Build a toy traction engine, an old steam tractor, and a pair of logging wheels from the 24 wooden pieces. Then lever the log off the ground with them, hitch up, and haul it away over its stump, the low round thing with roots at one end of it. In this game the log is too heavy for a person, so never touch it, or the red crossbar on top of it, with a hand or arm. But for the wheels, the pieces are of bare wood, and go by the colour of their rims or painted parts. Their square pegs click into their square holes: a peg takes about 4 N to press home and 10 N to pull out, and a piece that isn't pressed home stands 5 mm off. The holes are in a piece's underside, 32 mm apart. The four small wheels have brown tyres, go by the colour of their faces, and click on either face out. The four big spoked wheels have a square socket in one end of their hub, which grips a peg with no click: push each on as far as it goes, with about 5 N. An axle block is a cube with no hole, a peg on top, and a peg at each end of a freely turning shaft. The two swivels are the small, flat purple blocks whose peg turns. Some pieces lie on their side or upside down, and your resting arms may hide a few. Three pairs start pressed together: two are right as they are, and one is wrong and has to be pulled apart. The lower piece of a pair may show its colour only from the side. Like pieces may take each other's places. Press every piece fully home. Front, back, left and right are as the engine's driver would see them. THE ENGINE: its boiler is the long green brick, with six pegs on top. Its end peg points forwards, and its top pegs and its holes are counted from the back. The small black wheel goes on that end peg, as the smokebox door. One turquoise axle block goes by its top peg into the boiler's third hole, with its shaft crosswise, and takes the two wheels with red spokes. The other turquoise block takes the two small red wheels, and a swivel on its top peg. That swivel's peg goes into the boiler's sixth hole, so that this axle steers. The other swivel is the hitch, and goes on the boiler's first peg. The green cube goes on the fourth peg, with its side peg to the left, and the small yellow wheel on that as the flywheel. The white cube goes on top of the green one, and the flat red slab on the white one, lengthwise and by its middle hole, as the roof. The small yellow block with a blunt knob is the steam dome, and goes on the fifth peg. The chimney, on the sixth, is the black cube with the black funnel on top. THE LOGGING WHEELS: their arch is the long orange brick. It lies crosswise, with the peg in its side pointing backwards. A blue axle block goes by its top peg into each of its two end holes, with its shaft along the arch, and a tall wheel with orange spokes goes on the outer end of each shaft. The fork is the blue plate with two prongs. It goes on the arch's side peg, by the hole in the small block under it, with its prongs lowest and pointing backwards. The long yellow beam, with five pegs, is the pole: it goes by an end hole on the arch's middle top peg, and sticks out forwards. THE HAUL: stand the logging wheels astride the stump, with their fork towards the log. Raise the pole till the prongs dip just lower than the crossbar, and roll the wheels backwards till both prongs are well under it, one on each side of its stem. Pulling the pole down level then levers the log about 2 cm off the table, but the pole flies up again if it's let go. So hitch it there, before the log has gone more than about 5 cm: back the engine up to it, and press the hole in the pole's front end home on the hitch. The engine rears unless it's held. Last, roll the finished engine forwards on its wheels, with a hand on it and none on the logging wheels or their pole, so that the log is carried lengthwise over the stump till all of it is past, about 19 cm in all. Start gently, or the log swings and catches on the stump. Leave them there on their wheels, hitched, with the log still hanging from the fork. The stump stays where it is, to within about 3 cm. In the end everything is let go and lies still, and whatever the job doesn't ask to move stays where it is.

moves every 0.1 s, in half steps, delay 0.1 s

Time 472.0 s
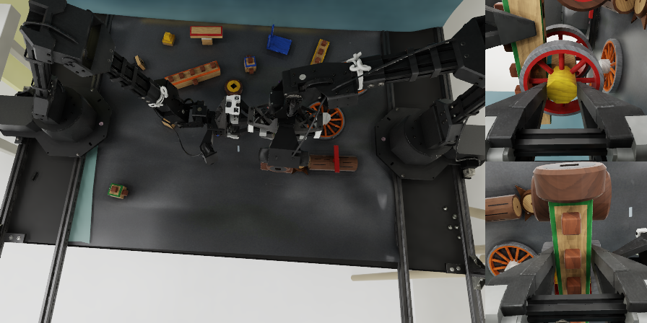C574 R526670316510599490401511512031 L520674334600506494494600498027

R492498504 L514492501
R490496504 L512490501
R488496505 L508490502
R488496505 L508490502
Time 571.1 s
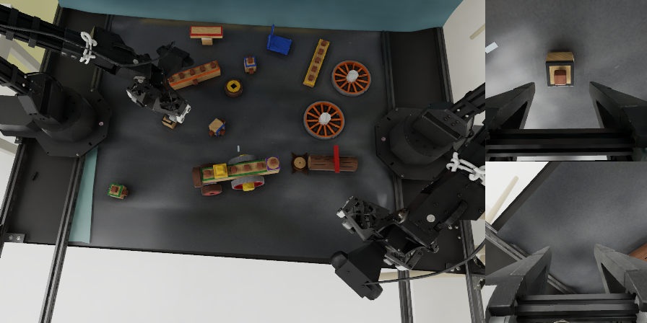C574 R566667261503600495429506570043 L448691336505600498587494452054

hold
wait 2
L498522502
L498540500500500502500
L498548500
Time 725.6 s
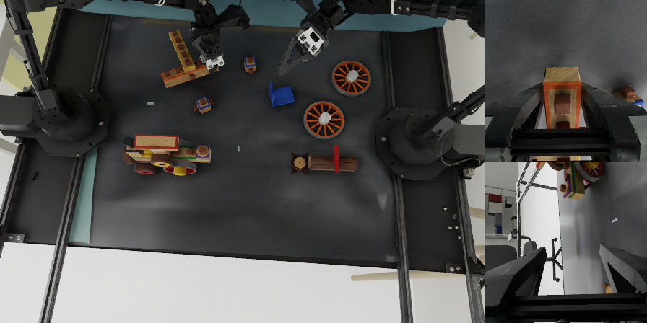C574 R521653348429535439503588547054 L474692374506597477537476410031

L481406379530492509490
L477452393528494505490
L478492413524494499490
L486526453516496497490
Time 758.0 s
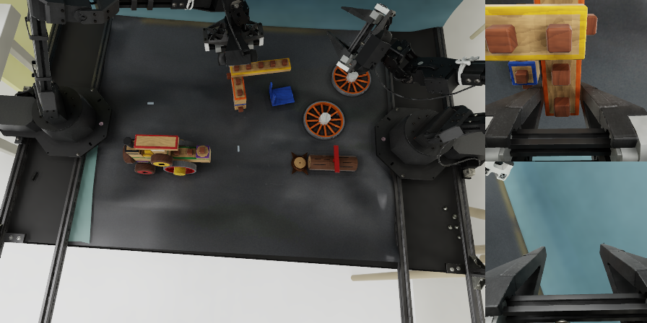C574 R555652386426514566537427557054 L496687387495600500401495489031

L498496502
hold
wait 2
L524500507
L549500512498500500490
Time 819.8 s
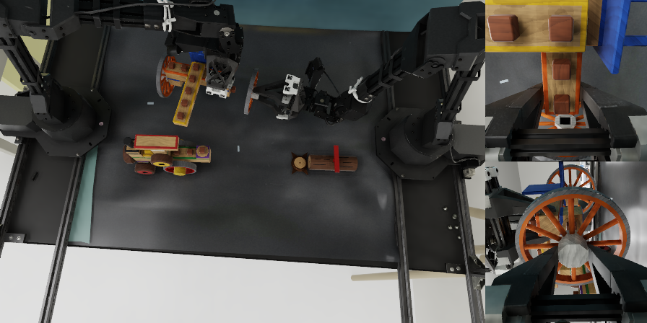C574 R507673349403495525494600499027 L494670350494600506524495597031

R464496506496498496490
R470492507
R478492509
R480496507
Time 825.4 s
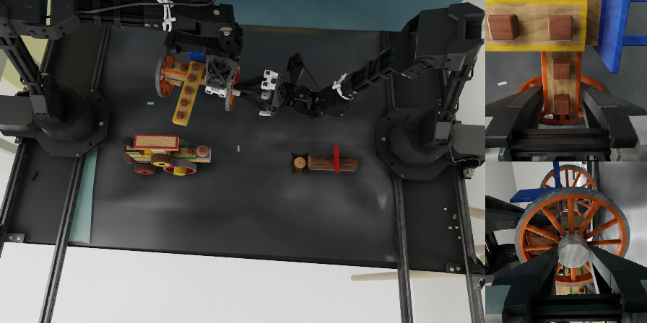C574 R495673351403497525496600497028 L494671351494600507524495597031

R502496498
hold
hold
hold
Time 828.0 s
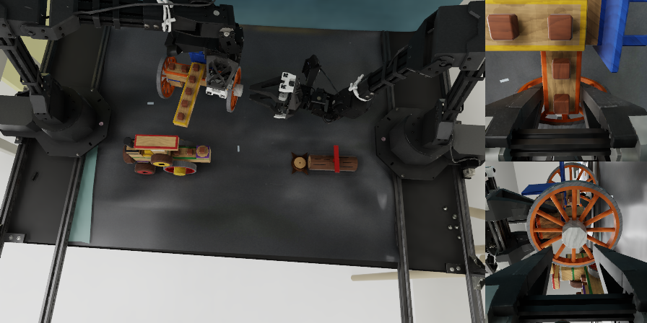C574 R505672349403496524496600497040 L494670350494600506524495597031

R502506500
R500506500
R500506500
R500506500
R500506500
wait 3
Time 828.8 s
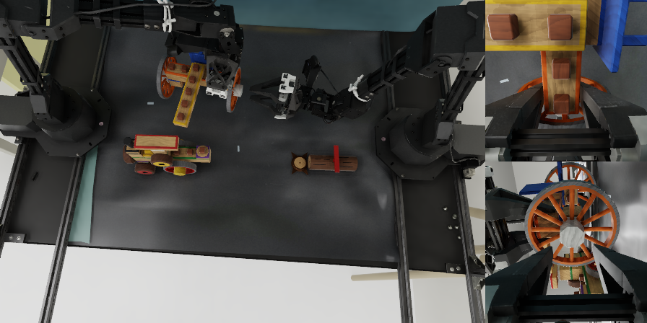C574 R505672349403497524496600497040 L494670350494600506524495597031

R509486520500506500500
R518472539500512498500
R537450572500520496500
R550434592500526496500
R566430597498530496500 L520496489506514494490
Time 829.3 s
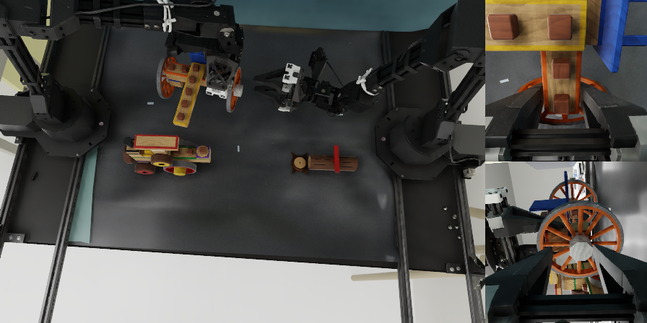C574 R510667359406500534499600497040 L494670350494600506524495597031

R576432595498532496500 L541494480511528487490
R582438582498530496500 L574488455519550477490
R583446574498528496500 L593484430525564471490
R570458555498522496500 L604482409527572469490
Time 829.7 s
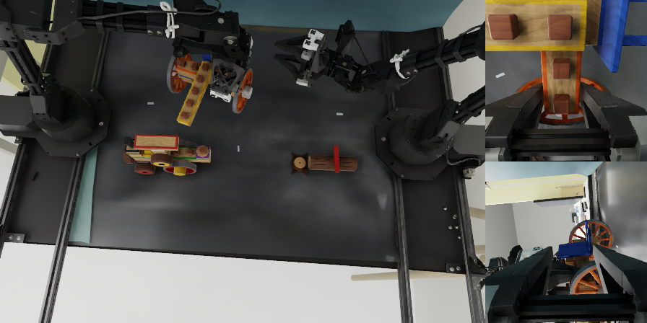C574 R524656374414503550501600496040 L504669345508599515545483588031

R556470542498518498500 L604482401529574467490
R529482519498508498500 L601484393531574467490
R510490508 L597486386530574465490
L589492374528574465490
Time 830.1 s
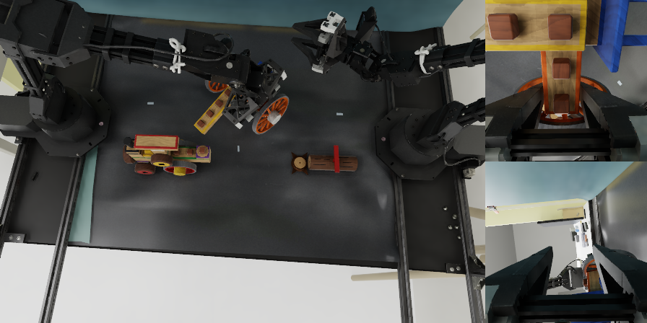C574 R531653379417505556503600495040 L520667327534591522572459557031

L582496364528574465490
R500496502 L568504359527572467490
R500496502 L560510353525570467490
L542526374521560473490
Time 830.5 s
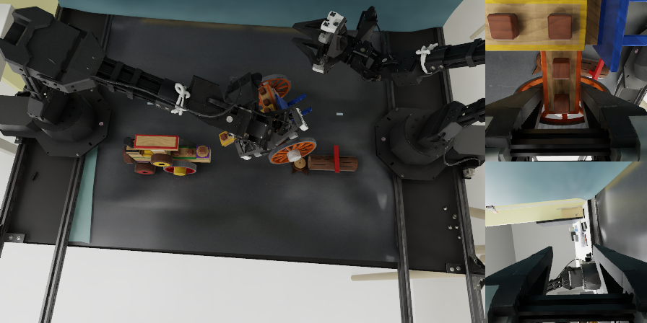C574 R531653379417505556503600495040 L530670303558580515578440517031

R500496502 L531540395517548477490
L515552437511530485490
L505554472506516492490
L500532490502508496490
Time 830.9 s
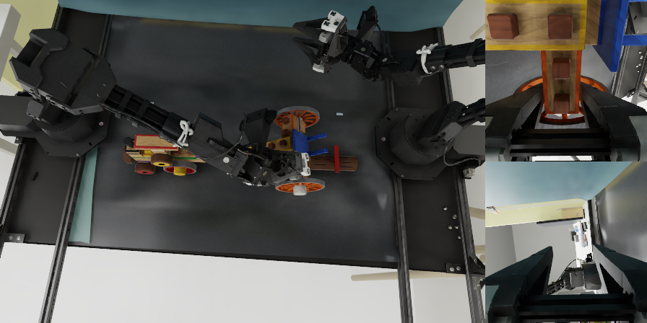C574 R531653380417505556503600494040 L534679291567574508574433498031

L498512494502506498490
L500496494
L498496494
L500494496
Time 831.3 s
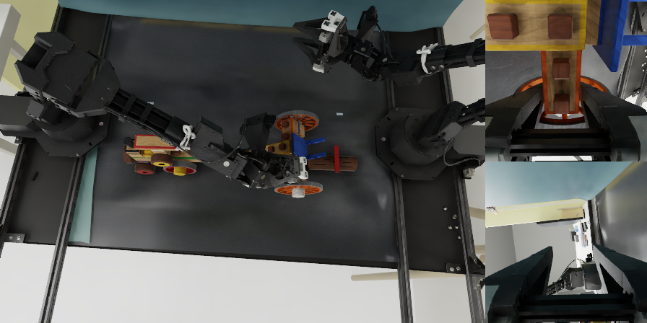C574 R531652380417505556503600494040 L533681290567574507574433498031

L498494494
L498496496
L500494494
L500494496
L500494496
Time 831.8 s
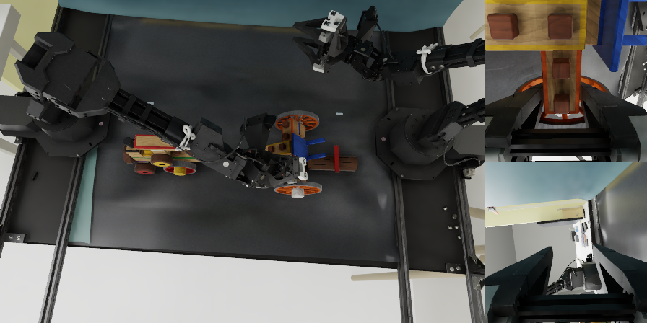C574 R531652380417505556503600494040 L533682290568573507574432496031

L500492496
L500494498
L500492498
L500492498
L500494500
L500496500
L500494500
L500494500
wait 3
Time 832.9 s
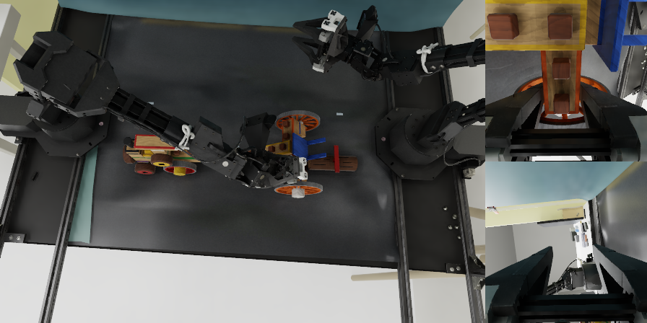C574 R531652380417505556502600494040 L533681290568573507573432496031

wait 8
L498516500
L498530502502498502490
L500534500
L500538500
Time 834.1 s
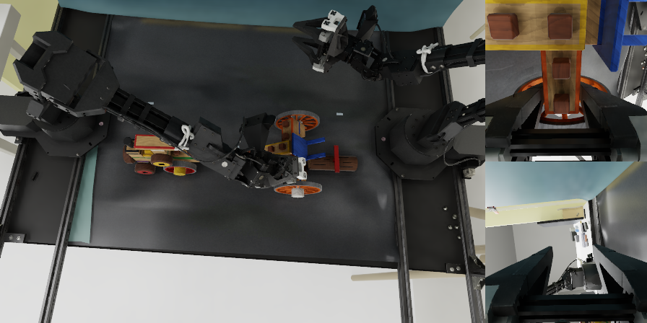C574 R531652380417505556502600494040 L533681290569572508573431496031

L500534498
L500528498500500502490
L498528498500500502514
L498526498500500502509
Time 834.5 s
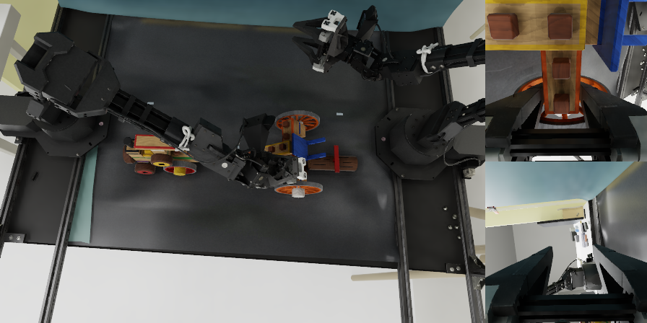C574 R531652380417505556502600494040 L534682290569572507572431496032

L498526498500500504507
L496528498
L498524500
L498526498
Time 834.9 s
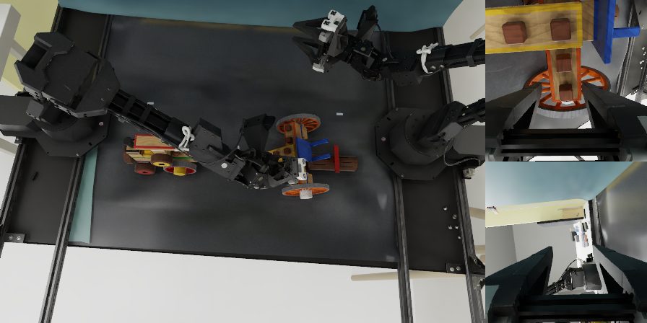C574 R531652380417505556502600494040 L534682290569572507572431496040

L498522498
L498514500
L480482499
L460456496
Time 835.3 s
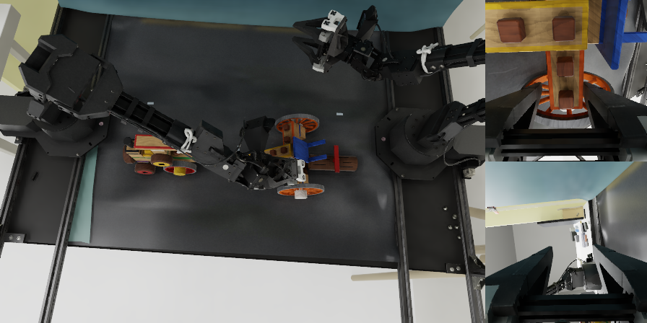C574 R531652380417505556502600494040 L533685290568573507573432495040

L448436492
L448422490
L466444494
L484466497
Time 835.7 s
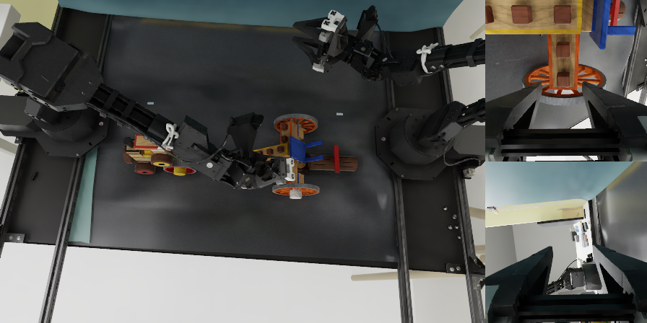C574 R531652380417505556502600494040 L525677289568573507574433495040

L494482502
L496484502
L498484500
L498484500
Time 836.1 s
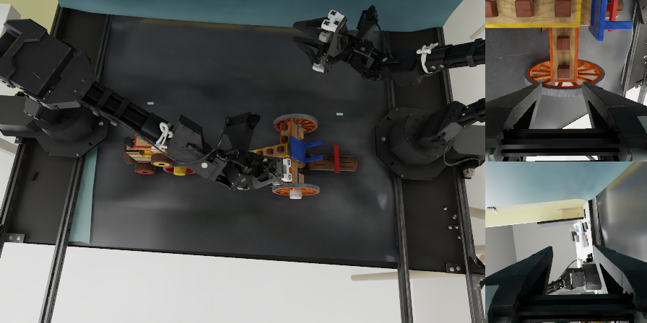C574 R531652380417505556502600494040 L524676289567573507574433495040

L498488500
L500494502
hold
hold
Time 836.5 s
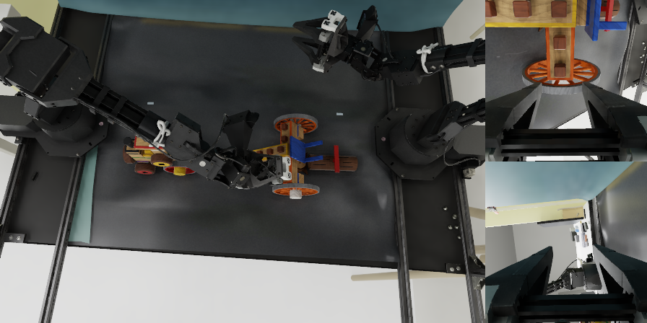C574 R531652380417505556502600494040 L524675289568573507573432496040

hold
R476512491505494486515 L471494489498498506500
R453526484509486472515 L441492477495494514500
R424544463512474453508 L398490462491492524500
R408554448515464439500 L370490450489492532500
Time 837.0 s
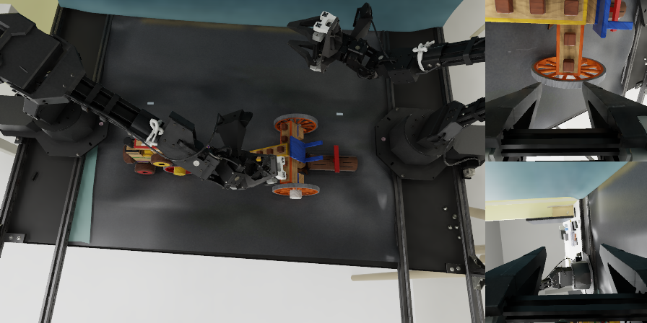C574 R524656378416515551518598500054 L516673286562578508578437500040

R407558432519458433500 L354492450490494536500
R415554426521454433500 L348494457490494538500
R426550417521450437500 L346496465492496540500
R434544415519448439500 L345498471494496540500
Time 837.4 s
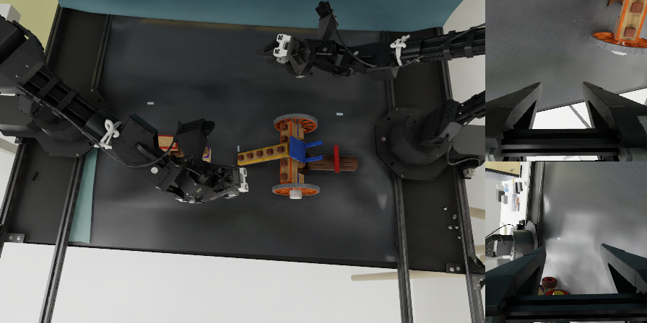C574 R509667365416545532552582522054 L489670278544589504589455506040

R448540408521446439500 L345500475496500542500
R456534406523442441500 L343498479494500542500
R468528401520440445500 L345498485496502542500
R476522401518440447500 L349498489498504542500
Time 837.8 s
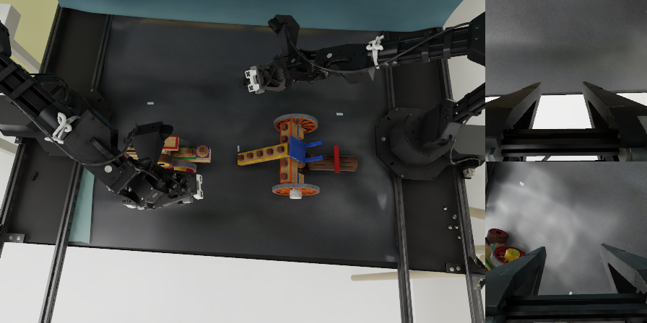C574 R502675349430570513564554554054 L462667274523597500597477507040

R488514398518440449500 L380500493500504536500
R496508398518438449500 L408504496501504528500
R506502400516436451500 L448510500501502518500
R512496401516434453500 L478512501502500510500
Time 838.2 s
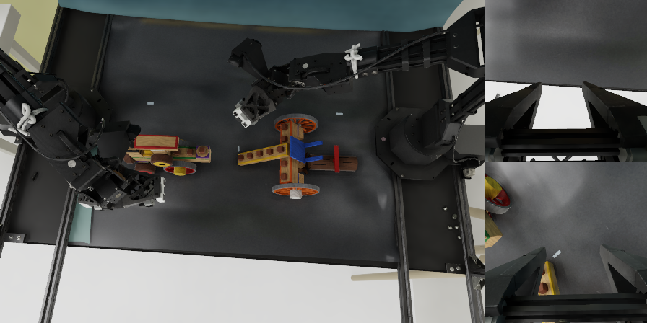C574 R502678332453588500550527582054 L445664273508600499600492504040

R520492403514434453500 L492512500502498506500
R526488405512434453500 L496514500502498506500
R524506417510442460500 L496514500502500506500
R523524431508450466500 L496514500504500506500
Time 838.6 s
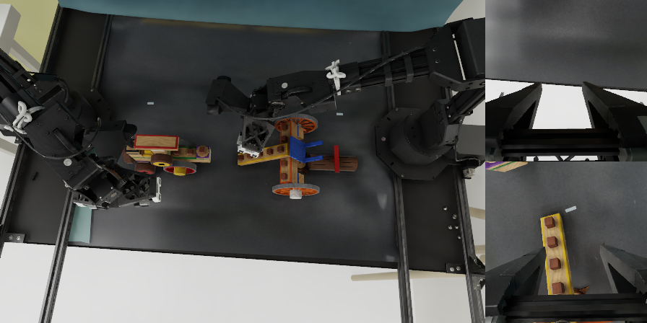C574 R507679316482598494518509598054 L444664273507600498600493505040

R512540457503470480500 L498514500504498504500
R505546480502488492500 L500510500
R498528492 L500506500
R502512496 L500504500
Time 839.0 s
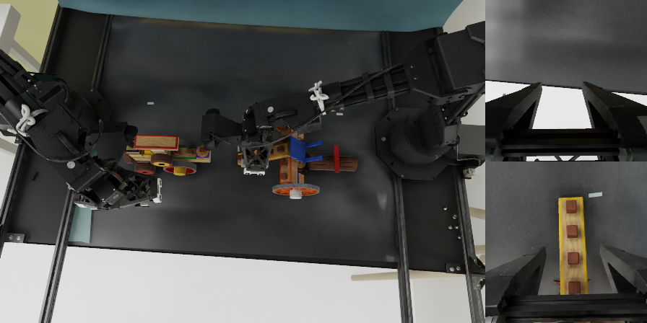C574 R508686311491599494505506600054 L444666273506600500600494505040

R506502498
R506500498
R506498498
R506500498
R506500498
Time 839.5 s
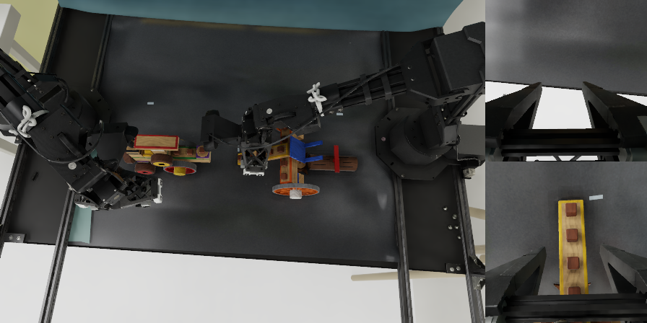C574 R509687311491599494505506600054 L444666273506600500600494505040

R504498498
R500496498
R498494496
R500494496
R500494496
R500494498
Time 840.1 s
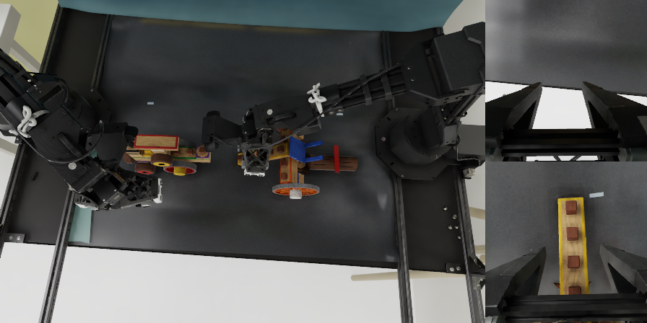C574 R509687311491599494505506600054 L444666273505600500600495505040

R498496502
R498494502
R496518506
R494542510500502498500
R494556510
R498564508
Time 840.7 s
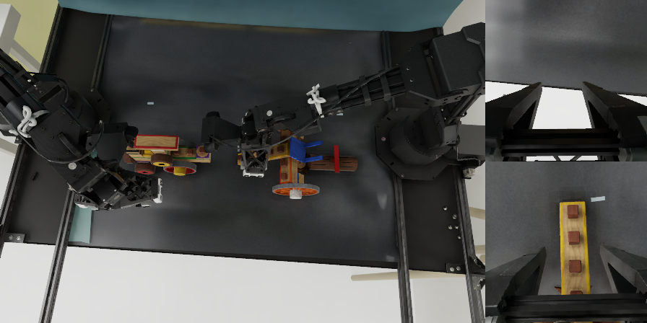C574 R508690311490599494505506600054 L444666273505600500600495505040

R500556508
R502548508
R502534508
R504528508
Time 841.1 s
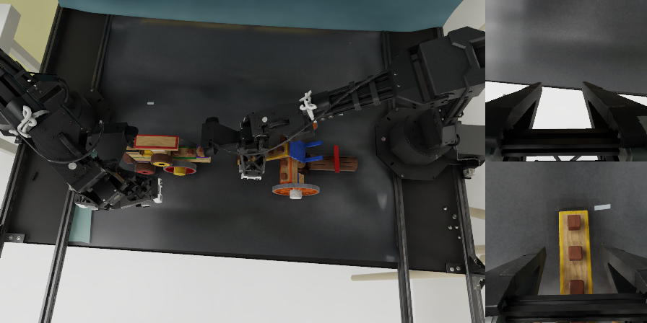C574 R507695311490599494505506600054 L444666273505600500600495505040

R504522508
R506522508
R506520508500502496460
R504518508500502496460
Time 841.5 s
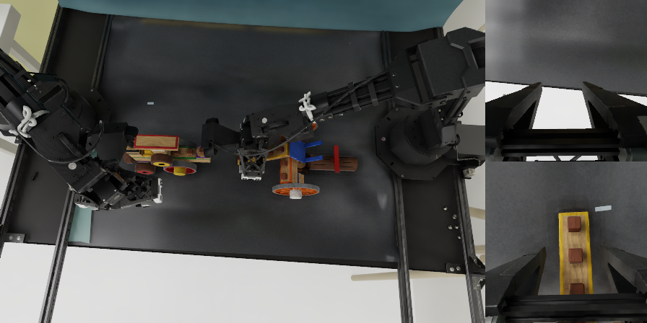C574 R508696311491599494505506600041 L444666273505600500600495505040

R502514508500502498460
R504512504500500498470
R504512504500500498470
R502510504500500498470
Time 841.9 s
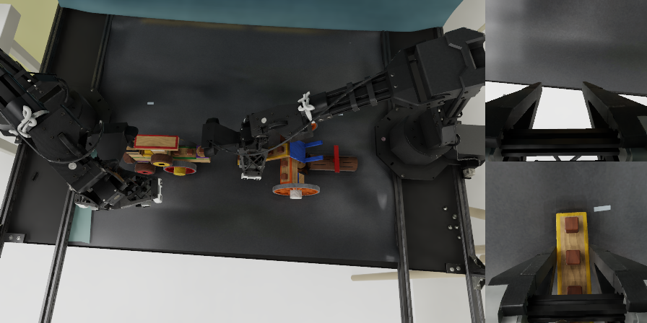C574 R508697311491599494505506600031 L444666274505600500600495505040

R502510506
R502512504
R502506502
R500502498500500500490
R498488498501498516490
R492470498501498532490
R490452498502498546490
R492442498502498550490
R498440498502498552490
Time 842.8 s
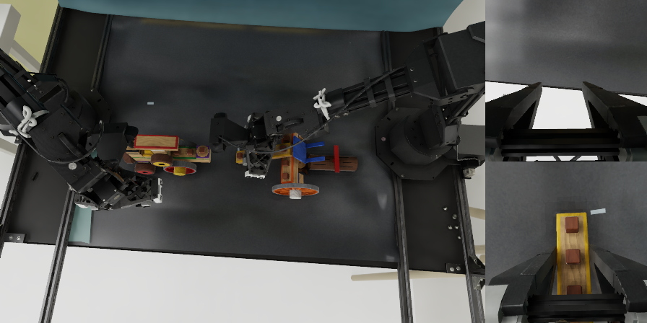C574 R506691311470595495505507600031 L444666274505600500600495505040

R502440498502498552490
R504442496504496552490
R508444494504496550490
R508452494504494542490
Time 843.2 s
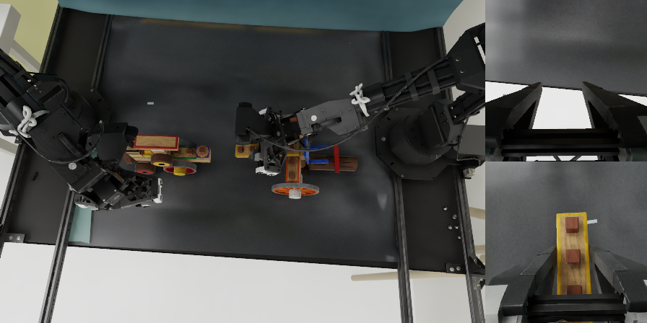C574 R507682312443582497505507600031 L444666274505600500600495505040

R508460492503494534490
R508470492503494526490
R506474492505494522490
R506478490505492518490
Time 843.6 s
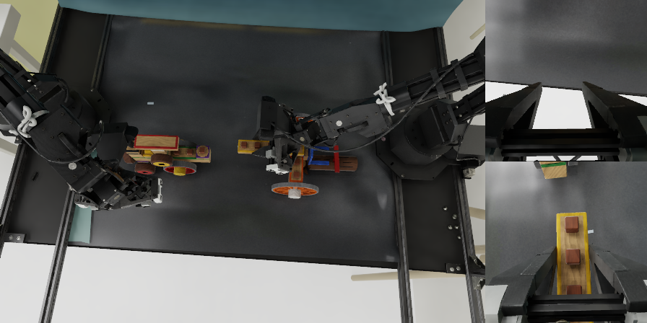C574 R508677313430572498505507600031 L444666274505600500600495505040

R506482490505492516490
R504480490505492516490
R504484492505494514490
R506486492505494512490
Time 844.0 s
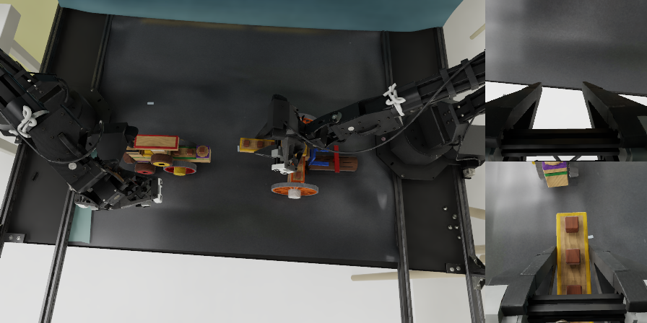C574 R509675312424565498504507600031 L444666274505600500600495505040

R504486492505494512490
R504486492505494512490
R506486490505494512490
R508486490507494514490
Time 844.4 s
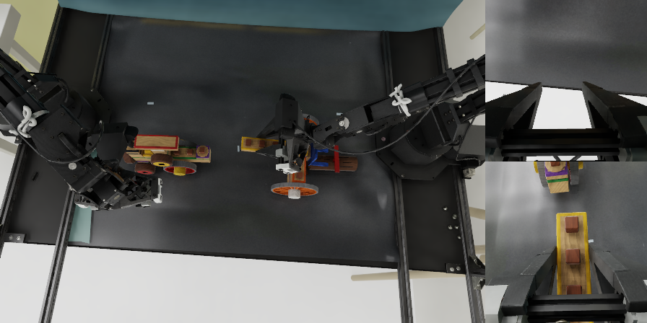C574 R510673312420560497502508600031 L444666274505600500600495505040

R508484492507494514490
R508482492507494516490
R510482494505496518490
R514476493505496526490
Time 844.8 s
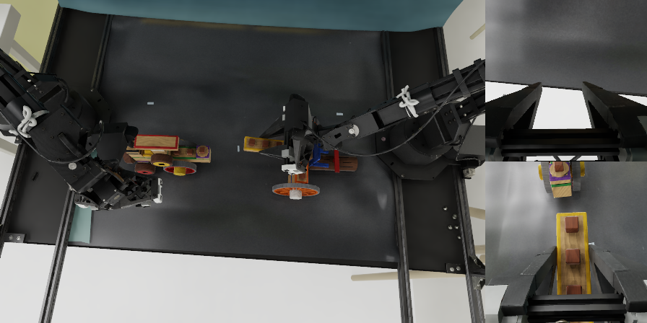C574 R512671312416554497502507600031 L444666274505600500600495505040

R518472491507494532490
R522470491508494536490
R526470491508496538490
R518482493505496526490
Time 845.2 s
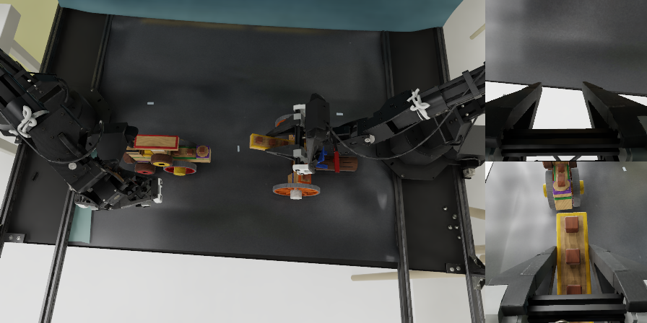C574 R516667311407537498500506600031 L444666274505600500600495505040

R508494494505496512490
R500498496
R498498496
hold
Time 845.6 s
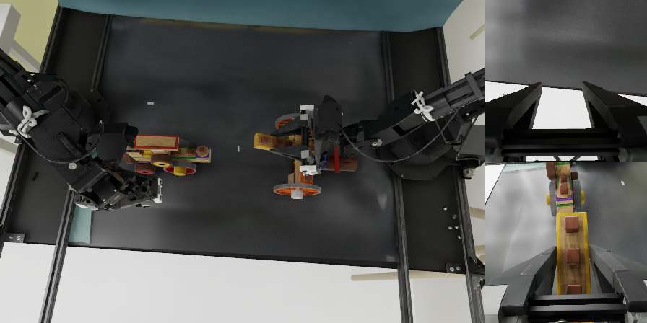C574 R517666311406533497499504600031 L444666274505600500600495505040

hold
R512496497
R524494495500500504490
R532492495500500506490
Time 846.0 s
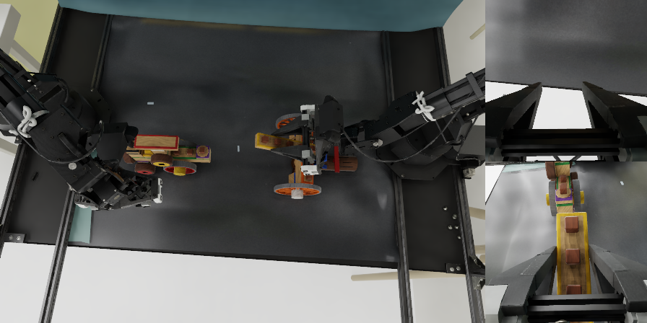C574 R518666311405533497499505600031 L444666274505600500600495505040

R534494497500498506490
R534496497
R534496497502498504490
R534498495
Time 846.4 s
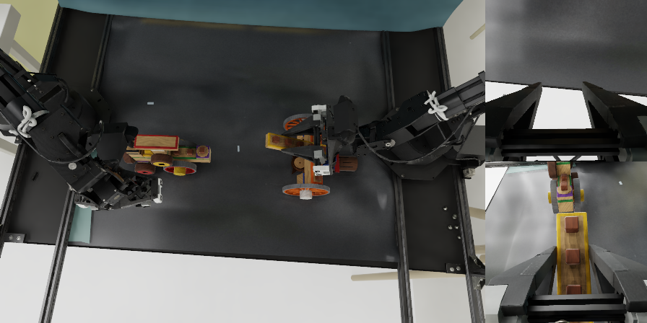C574 R524665311405530497498505600031 L444666274505600500600495505040

R534498497500500504490
R520502497
R508506500502500500490
R500508500504500496490
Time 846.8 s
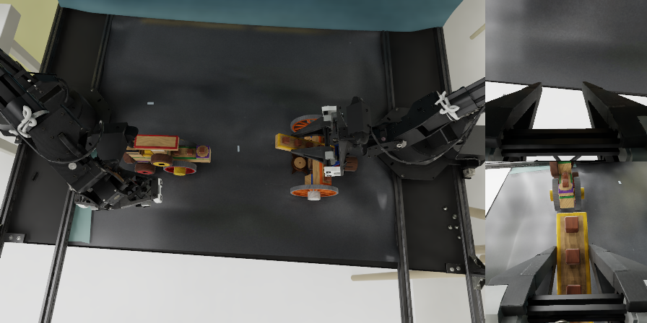C574 R528664310404528497498505600031 L444666274505600500600495505040

R494508500502500492490
R492510498502498490490
R488508499500500490490
R488508501500500490490
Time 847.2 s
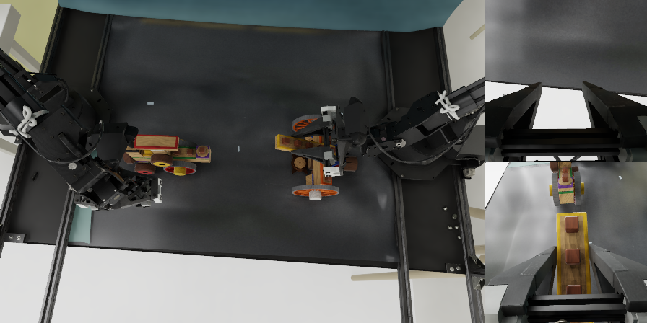C574 R528666310406533496498504600031 L444666274505600500600495505040

R488510501500500490490
R486510501499500488490
R486510501501500488490
R486510499499500488490
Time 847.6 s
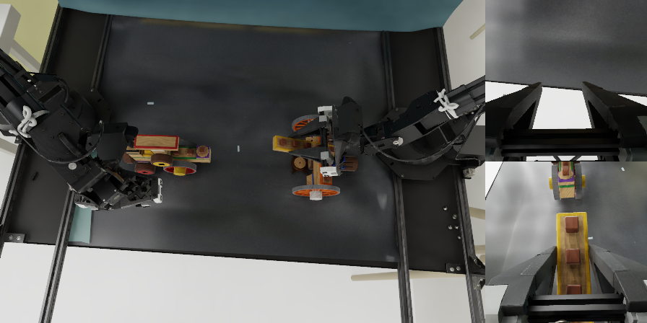C574 R527667310408539496497505600031 L444666274505600500600495505040

R486510499500502490490
R486510501500502490490
R486510499500500490490
R486510499500500490490
